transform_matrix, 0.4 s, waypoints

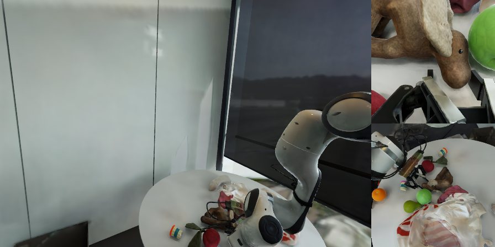R 500 73 28, 64 -21 -74, -47 -87 -16, 51. Camera 2 529 639, 94 -32 -14, -32 -95 7
matrix: 0.607 -0.473 0.639 0.500 -0.455 -0.866 -0.208 0.073 0.652 -0.164 -0.741 0.028; gripper: 0.051

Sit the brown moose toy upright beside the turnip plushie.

matrix: 0.704 -0.173 0.689 0.508 -0.271 -0.962 0.036 0.110 0.657 -0.212 -0.724 0.027; gripper: 0.052
